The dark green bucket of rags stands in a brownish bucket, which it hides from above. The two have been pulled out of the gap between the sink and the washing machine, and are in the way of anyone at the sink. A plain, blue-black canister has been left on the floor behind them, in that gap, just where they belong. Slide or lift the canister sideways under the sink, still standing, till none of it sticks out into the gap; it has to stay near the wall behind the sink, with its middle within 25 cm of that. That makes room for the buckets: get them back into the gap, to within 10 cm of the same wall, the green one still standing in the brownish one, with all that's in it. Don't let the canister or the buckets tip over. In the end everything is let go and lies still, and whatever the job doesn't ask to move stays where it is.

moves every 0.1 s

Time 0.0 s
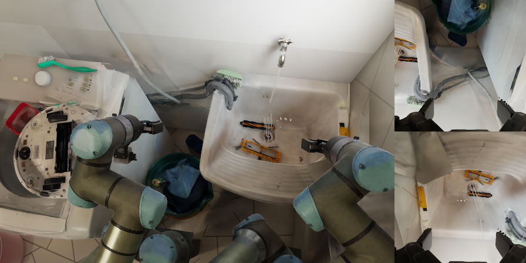C569 R571694312505588546401499512088 L440691332507587548401501514087

L500513503498501500500
L500525507497502500500
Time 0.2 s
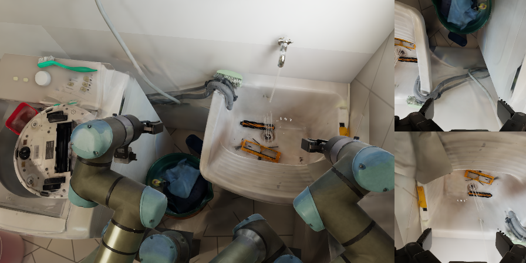C569 R571694312505588546401499512088 L440693333508588547401501514087

L499546513494503501500
L499556516493504501500
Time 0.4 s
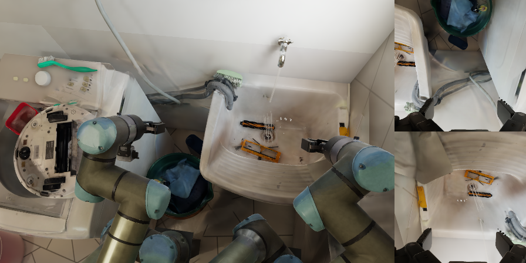C569 R571694312505588546401499512088 L440702335508589544401501516087

L498564518491505501500
L499563518492505500500
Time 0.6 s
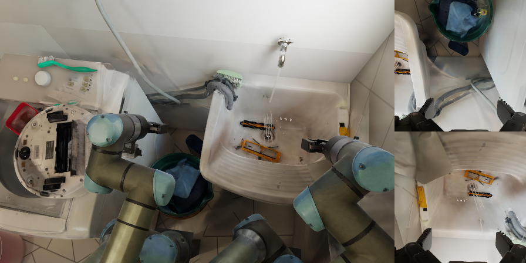C569 R571694312505588546401499512088 L439713338509592539402501519087

L498563518491505500500
L498563517492505501500
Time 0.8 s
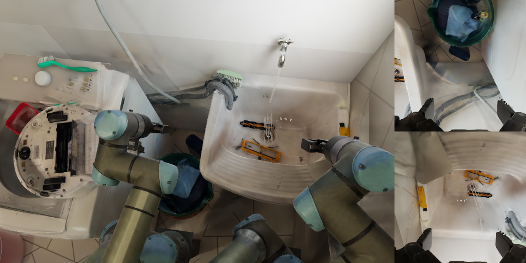C569 R571694312505588546401499512088 L439725342510594534403503522087

L497563517491506501500
L498563517492506500500
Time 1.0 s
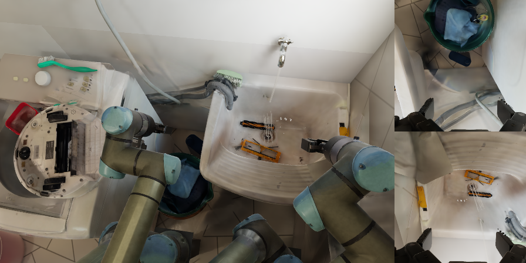C569 R571694312505588546401499512088 L439736345511595528403503526087

L498564517491505500500
L498564516492505500500
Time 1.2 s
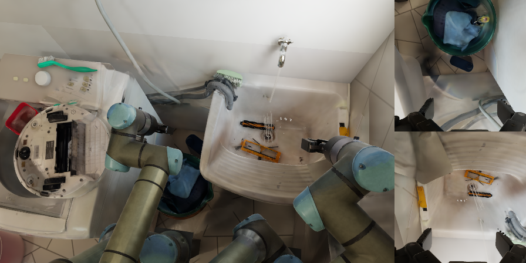C569 R571694312505588546401499512088 L438748348512597523404505529087

L498564515491505500500
L497564515492506500500
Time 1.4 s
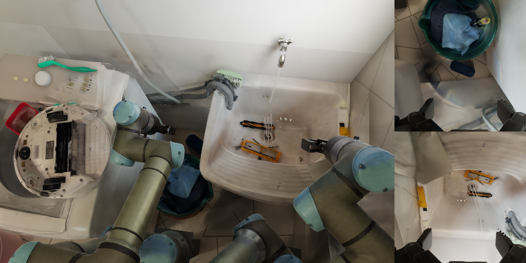C569 R571694312505588546401499512088 L438759351512598517405507532087

L498564516492506500500
L498563516493506500500
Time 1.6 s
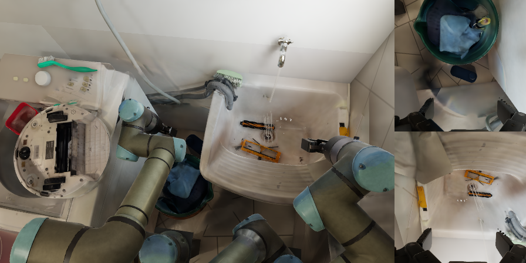C569 R571694312505588546401499512088 L437771353513598512407508535087

L498563516493505499500
L498563516493505499500
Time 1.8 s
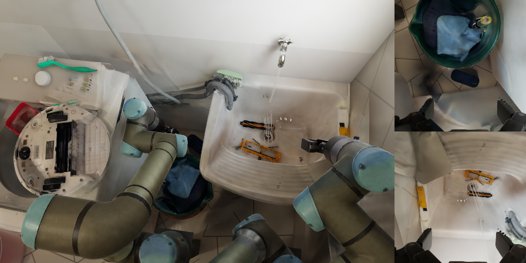C569 R571694312505588546401499512088 L437783356514599507408510538087

L498563517493505500500
L498563517494506500500
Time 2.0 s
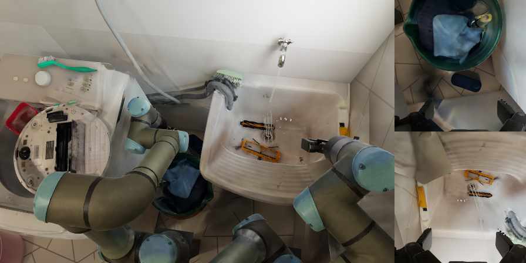C569 R571694312505588546401499512088 L437794359514599502409512540087

L498563516494506500500
L498564516494505500500
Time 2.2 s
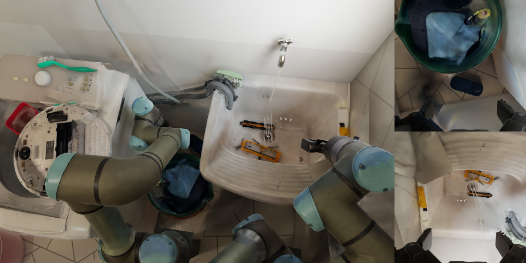C569 R571694312505588546401499512088 L436806362514599498411514543087

L499564515495505500500
L499564515495505500500
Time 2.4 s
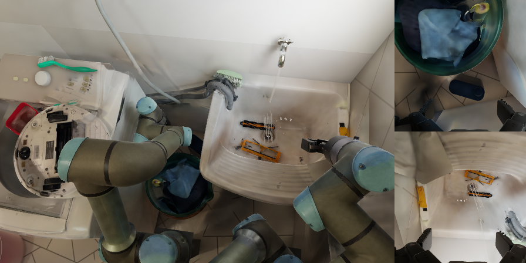C569 R571694312505588546401499512088 L436817365514599494412515545087

L499564513495506500500
L499564514495506501500
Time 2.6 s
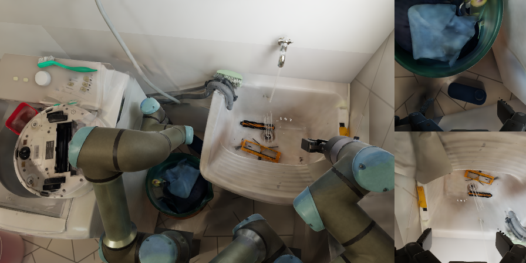C569 R571694312505588546401499512088 L436826367514599491413516547087

L498564512496506501500
L498564512496506501500
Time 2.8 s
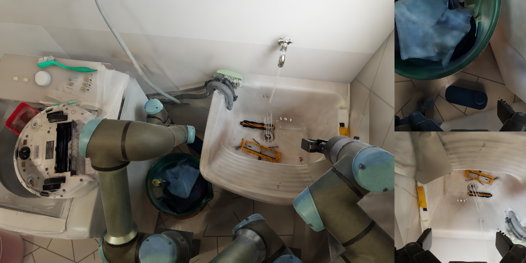C569 R571694312505588546401499512088 L436840370512598488416517551087

L498565510496506500500
L498565510496507500500
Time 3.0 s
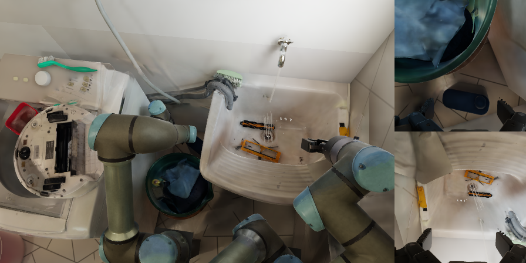C569 R571694312505588546401499512088 L435852372512598485418518554087

L498556508497506500500
L498546507497505500500
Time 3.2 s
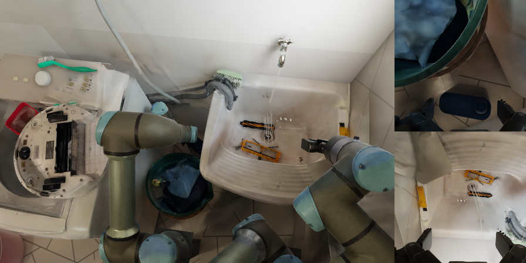C569 R571694312505588546401499512088 L435862373511598482420519557087

L499525503
L499511501
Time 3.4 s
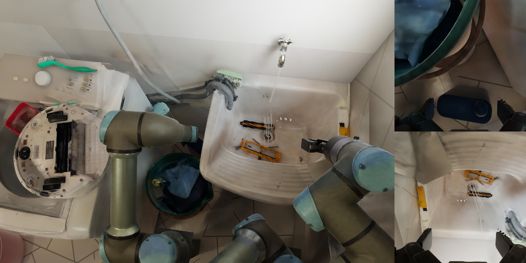C569 R571694312505588546401499512088 L435866374511598481421520558087

hold
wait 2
L501510502
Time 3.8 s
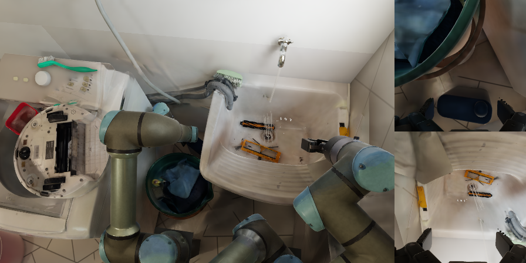C569 R571694312505588546401499512088 L435867374511598481421520558087

L501520506501501499500
L502536510501502499500
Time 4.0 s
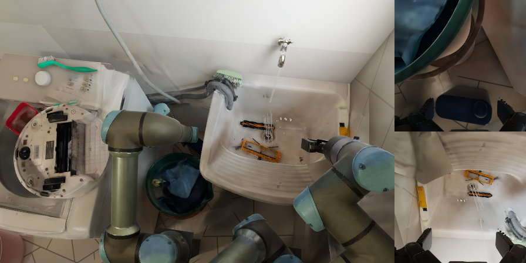C569 R571694312505588546401499512088 L435871375511598481421520558087

L503545511500503499500
L503552509498504500500
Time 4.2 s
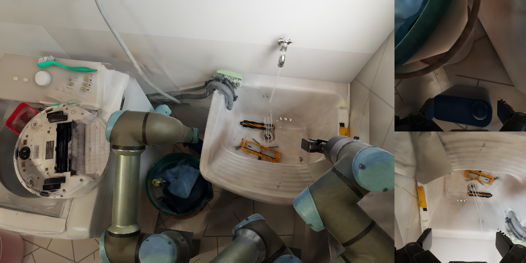C569 R571694312505588546401499512088 L435880377511597481422521560087

L503552508498504500500
L502552504496504500500
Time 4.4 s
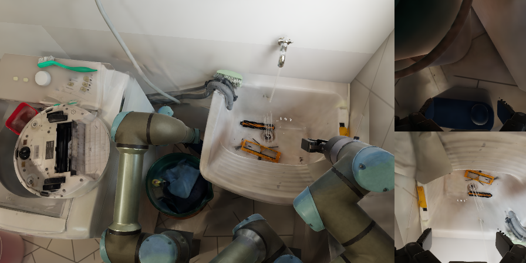C569 R571694312505588546401499512088 L436889379511597479424522561087

L501552503495504500500
L500552500494505501500
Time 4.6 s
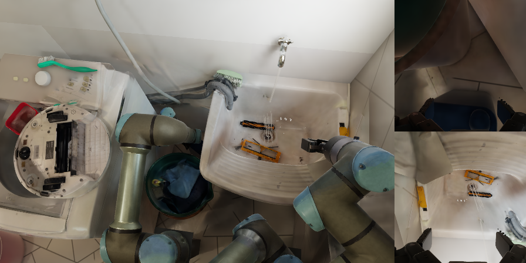C569 R571694312505588546401499512088 L436899379510596475426524562087

L499551500493505502500
L497547499493505501500
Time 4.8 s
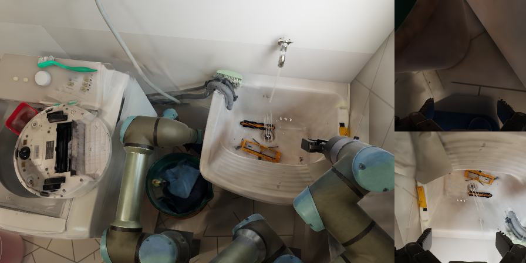C569 R571694312505588546401499512088 L435908379508595471427526564087

L496542500494505501500
L497536500497505498500
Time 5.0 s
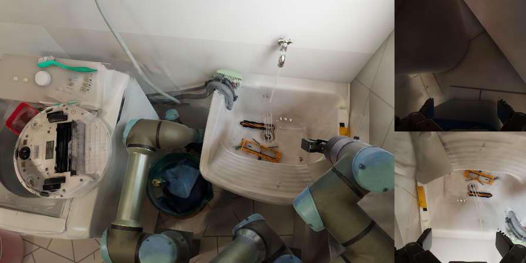C569 R571694312505588546401499512088 L435915379507594467429528565087

L498532502499505496500
L501527503502505493500
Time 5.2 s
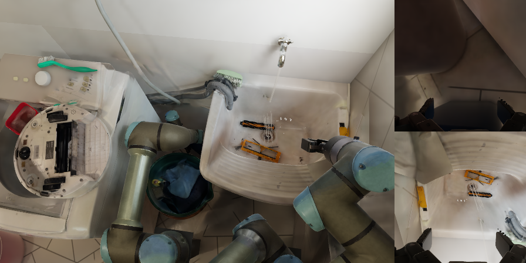C569 R571694312505588546401499512088 L435921379509594467432530567087

L501524503503505493500
L503521504505505491500
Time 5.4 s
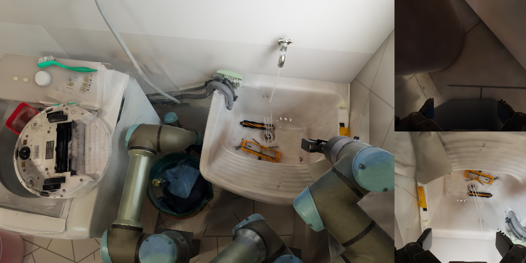C569 R571694312505588546401499512088 L435925380512594469436532570087

L504519505506505490500
L509515505506506489500
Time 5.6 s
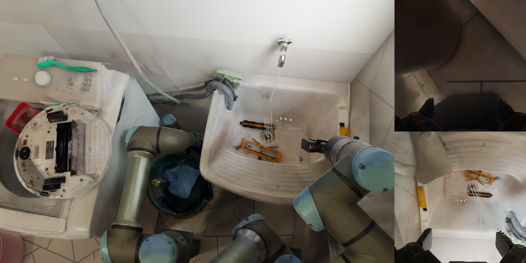C569 R571694312505588546401499512088 L436929381518594472441533573087

L513511505505507489500
L517508505504509489500
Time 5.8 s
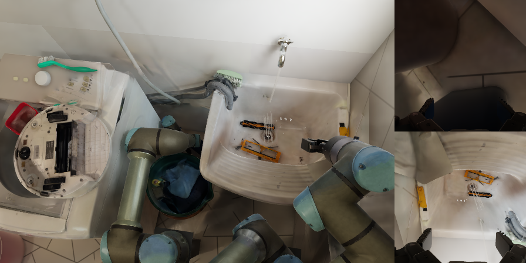C569 R571694312505588546401499512088 L438930381523594474447535577087

L519507505503509489500
L521508505503509489500
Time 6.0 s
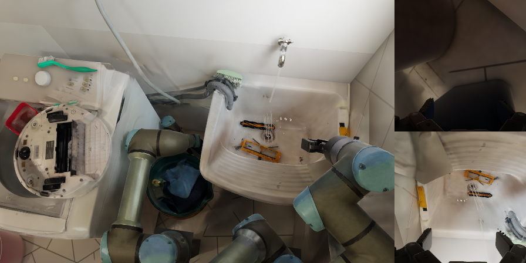C569 R571694312505588546401499512088 L441932383528593474454536581087

L523510504502510488500
L521510503502509490500
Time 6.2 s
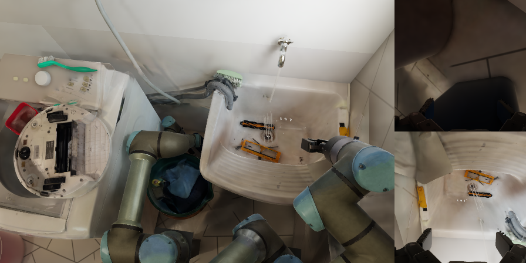C569 R571694312505588546401499512088 L445933383533591474461538584087

L518509503502507493500
L510505501501503497500
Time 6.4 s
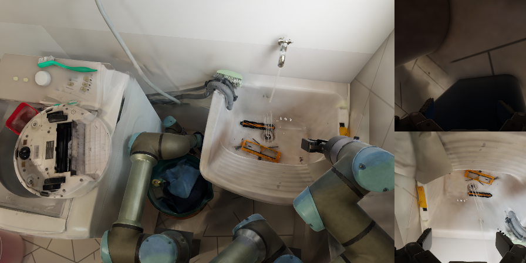C569 R571694312505588546401499512088 L448935384535590473465539585087

L505502501
hold
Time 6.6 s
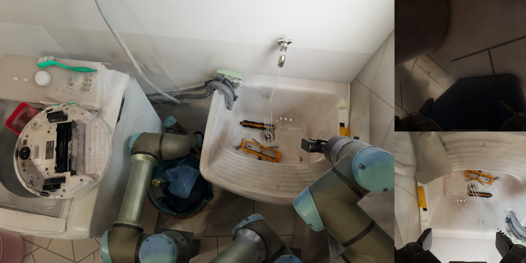C569 R571694312505588546401499512088 L449935384536590473467539586087

hold
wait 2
L504502503502501497500
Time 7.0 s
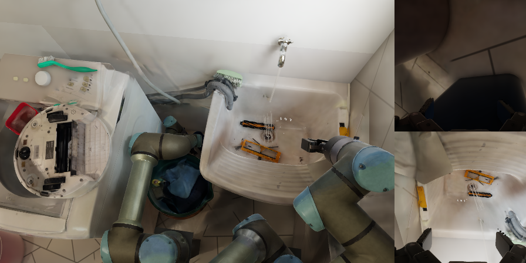C569 R571694312505588546401499512088 L449935384536589473467539586087

L508505507503503496500
L515508512505505494500
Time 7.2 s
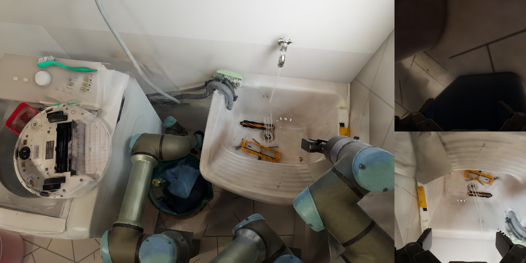C569 R571694312505588546401499512088 L451936385538589475470538588087

L519510514505506494500
L524511513505507495500
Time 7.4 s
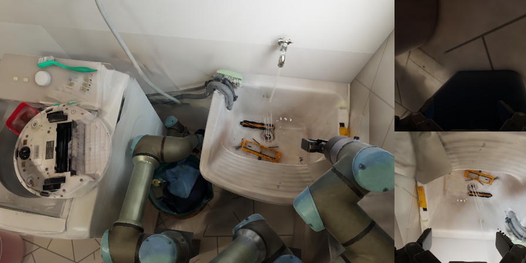C569 R571694312505588546401499512088 L453938387540588476474536589087

L524511512505508497500
L524511510505509498500
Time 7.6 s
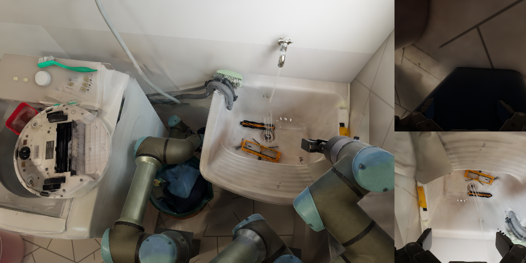C569 R571694312505588546401499512088 L459940390541588477480533592087

L524512510506510499500
L525513508506511500500
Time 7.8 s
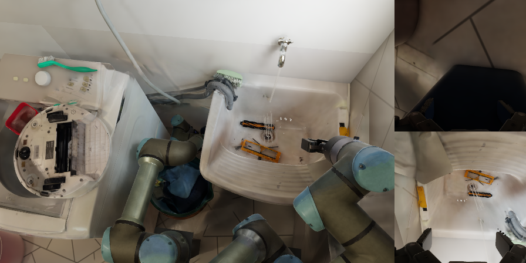C569 R571694312505588546401499512088 L462942392541589477485531594087

L525513506506512500500
L525513504506512500500
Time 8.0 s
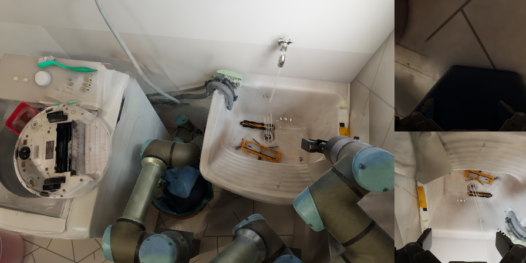C569 R571694312505588546401499512088 L466944393539590478492527596087

L525513503506512500500
L526513502505511500500
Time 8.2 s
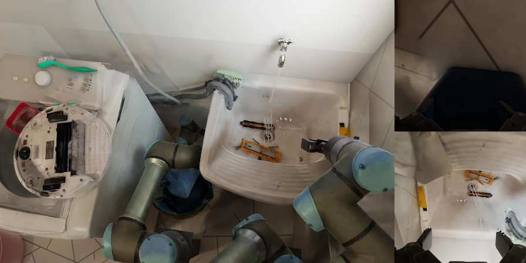C569 R571694312505588546401499512088 L472947394537591479501523597087

L526512501505511500500
L526511498504511500500
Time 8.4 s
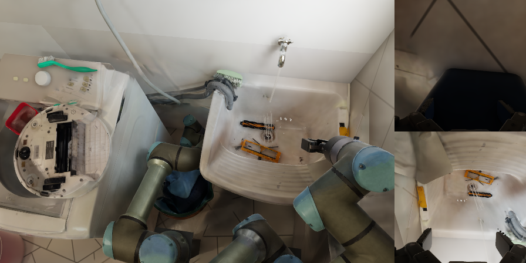C569 R571694312505588546401499512088 L477949394535591479508520598087

L526511497505510500500
L526510496504508499500
